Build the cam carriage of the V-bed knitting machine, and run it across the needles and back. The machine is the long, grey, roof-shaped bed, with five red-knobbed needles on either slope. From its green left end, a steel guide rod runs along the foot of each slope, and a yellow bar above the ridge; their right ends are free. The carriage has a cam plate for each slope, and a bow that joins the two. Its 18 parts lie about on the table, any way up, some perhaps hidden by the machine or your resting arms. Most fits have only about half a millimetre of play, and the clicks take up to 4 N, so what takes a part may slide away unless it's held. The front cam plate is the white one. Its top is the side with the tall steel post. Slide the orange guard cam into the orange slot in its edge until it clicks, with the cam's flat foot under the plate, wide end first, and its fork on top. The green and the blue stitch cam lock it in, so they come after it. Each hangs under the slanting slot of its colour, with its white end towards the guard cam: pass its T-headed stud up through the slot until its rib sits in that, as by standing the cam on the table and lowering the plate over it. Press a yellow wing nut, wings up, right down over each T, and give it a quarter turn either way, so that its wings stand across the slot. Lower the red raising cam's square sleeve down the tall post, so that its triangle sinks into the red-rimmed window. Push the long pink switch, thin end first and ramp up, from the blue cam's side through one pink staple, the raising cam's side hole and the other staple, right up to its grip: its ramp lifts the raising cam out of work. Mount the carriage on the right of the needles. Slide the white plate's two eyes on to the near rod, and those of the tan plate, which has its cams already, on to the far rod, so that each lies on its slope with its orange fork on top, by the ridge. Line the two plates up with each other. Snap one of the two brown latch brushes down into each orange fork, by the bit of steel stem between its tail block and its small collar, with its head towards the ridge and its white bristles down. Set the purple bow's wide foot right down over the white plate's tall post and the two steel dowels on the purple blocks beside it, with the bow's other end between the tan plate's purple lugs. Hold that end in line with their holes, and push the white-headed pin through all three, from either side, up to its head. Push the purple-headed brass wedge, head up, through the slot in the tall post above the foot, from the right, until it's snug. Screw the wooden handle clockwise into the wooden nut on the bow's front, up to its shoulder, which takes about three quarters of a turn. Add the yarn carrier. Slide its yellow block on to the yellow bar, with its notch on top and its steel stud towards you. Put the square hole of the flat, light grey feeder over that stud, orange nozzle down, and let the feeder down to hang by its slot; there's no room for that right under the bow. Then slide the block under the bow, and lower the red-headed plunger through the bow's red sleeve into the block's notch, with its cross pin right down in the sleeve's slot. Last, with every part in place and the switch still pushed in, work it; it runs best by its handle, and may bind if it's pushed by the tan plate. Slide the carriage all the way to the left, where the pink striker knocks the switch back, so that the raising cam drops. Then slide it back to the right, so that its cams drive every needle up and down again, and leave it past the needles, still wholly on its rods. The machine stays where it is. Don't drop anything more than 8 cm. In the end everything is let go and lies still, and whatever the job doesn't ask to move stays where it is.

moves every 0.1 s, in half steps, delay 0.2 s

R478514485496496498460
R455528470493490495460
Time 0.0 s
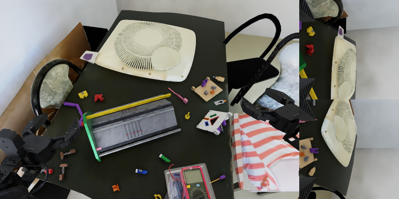C554 R592625351466528590594500535108e596652226 L422628331515527595599501484108e441655207

R442536462491488493460
R442538462491488493460
R442538462491488493460e526490457
R444538463491490493469e531486460
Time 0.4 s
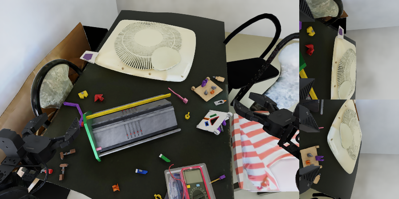C554 R580631344461534585590498543056e598651220 L422628331515527595599501484108e441655207

R444538461491488493481
R442538460491488495493
R444538461491488495500
R442536460491488493500e527486479
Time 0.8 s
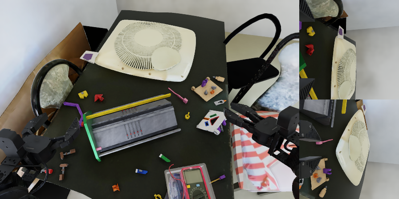C554 R569638336456541580587497550031e602649213 L422628331515527595599501484108e441655207

R442536462491488493500e532486486
R442538460491488493500
R442538460491488493500
R441536460491488493500
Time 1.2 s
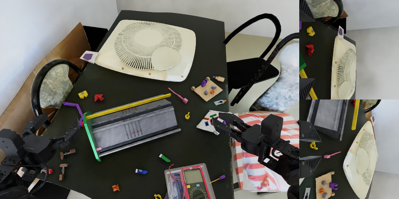C554 R559645330452547575583496555031e606648211 L422628331515527595599501484108e441655207

R442534460491488493500
R442534460491488495500
R442534462491488495500e520494515
R442534462491488493500e520496521
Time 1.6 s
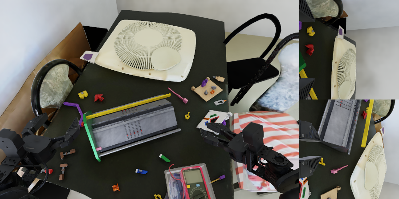C554 R546653321449554566578497563031e608647211 L422628331515527595599501484108e441655207

R444534463493486493500
R440532462493486495500
R442534462491488493500
R442534464491488493500
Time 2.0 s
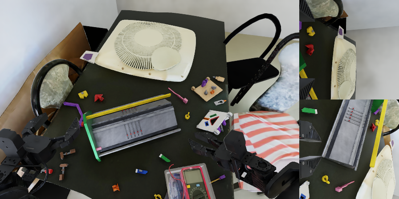C554 R537659315446560560573497569031e610647214 L422628331515527595599501484108e441655207

R440532464493488495500
R448530467493488495500
R465520477495492495500
R472514484497494496500
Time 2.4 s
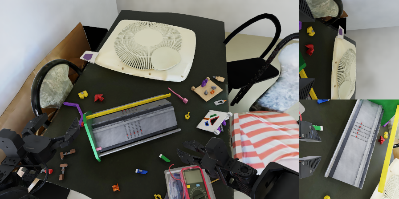C554 R525666307445566551567499575031e607648219 L422628331515527595599501484108e441655207

R472516484496494498500e497502520
R474516485496496498500e500502518
R481512490498496498500
R483510490
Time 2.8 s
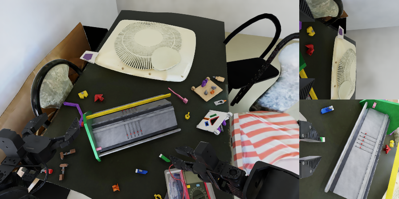C554 R520669304444568548564499577031e606649222 L422628331515527595599501484108e441655207

R487508492498498498500
R489508493496498498500
R487506494
R487506494498498500500
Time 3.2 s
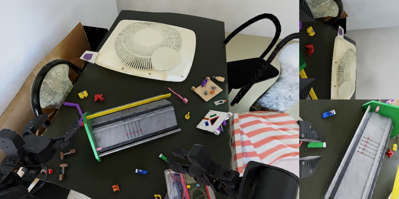C554 R518670302444570545563499578031e605649224 L422628331515527595599501484108e441655207

R489506495e504498515
R494504497e508498513
R503502504
R501500504
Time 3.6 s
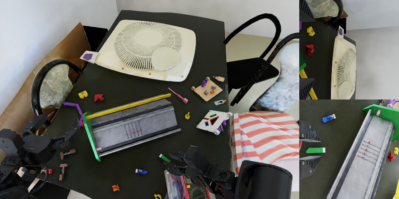C554 R515671300444570544562500579031e604650225 L422628331515527595599501484108e441655207

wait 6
R491510507500498500500
R484522514
R489518511
R491516507
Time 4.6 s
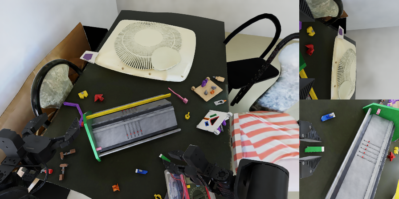C554 R514673302444570544562500579031e605649227 L422628331515527595599501484108e441655207

R489514511
R493514507e507496523
R493510507e511494526
R495512507
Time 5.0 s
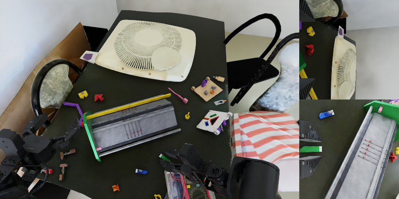C554 R511676304444570544561500579031e606649229 L422628331515527595599501484108e441655207

R493512507
R493512505
R493510507
R491510505e503496521
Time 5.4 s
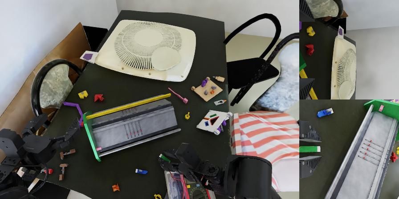C554 R510678305444570544561500579031e607648232 L422628331515527595599501484108e441655207

R494506503e505496521
R500504502
hold
hold
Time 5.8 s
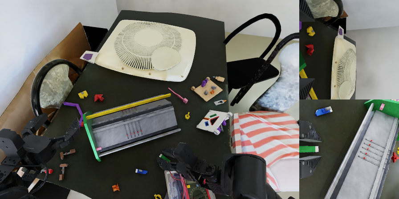C554 R509679306444570544561500579031e608648233 L422628331515527595599501484108e441655207

hold
R500502500500500498469
R500500500498500498469
R500500500498500500478
R500498502500500500488e503498504
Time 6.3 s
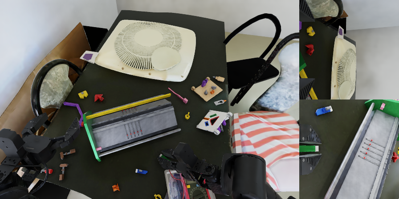C554 R509680306444571543561500579012e608648234 L422628331515527595599501484108e441655207

R500500500500500500488
R500500502500500500488
hold
hold
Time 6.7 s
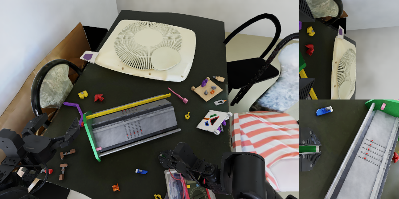C554 R509680306444571543561500579013e607648235 L422628331515527595599501484108e441655207

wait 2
L528508489505512509460
L555516479510524515460
L542522483507518511460
L542524483506518513460e485486446
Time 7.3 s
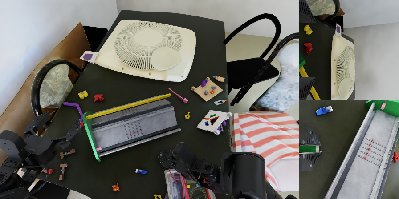C554 R509680306444571543561500579013e607648235 L428629329523524594596509475082e440654201

L557520477510526517460e476478438
L543524481504518513461
L545524481505518511473
L557520479510526517487
